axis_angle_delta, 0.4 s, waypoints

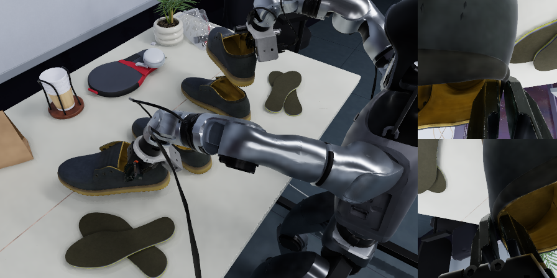R 393 -187 199, 36 -31 -88, 61 79 -3, 7. L 414 277 94, 40 40 -83, -75 66 -4, 6. Camera 19 521 662, 41 -56 -72, -81 -59 0

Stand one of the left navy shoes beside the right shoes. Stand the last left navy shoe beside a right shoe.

right position: 0.8 6.1 -0.2; rotation: -0.03 -0.03 1.00 14.8; gripper: 0.0
left position: 0.0 -0.6 -0.1; rotation: 0.07 0.05 -1.00 9.8; gripper: 0.0
